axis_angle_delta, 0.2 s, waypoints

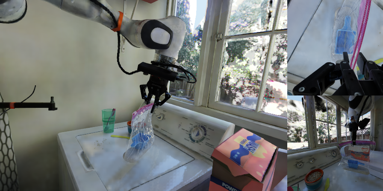R 634 0 255, -11 18 -98, -54 81 21, 18. Camera 260 -487 414, 56 81 -17, 83 -56 8

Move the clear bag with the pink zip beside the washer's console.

position: 0.5 -0.1 0.3; rotation: -0.50 0.42 -0.76 0.6; gripper: 0.0
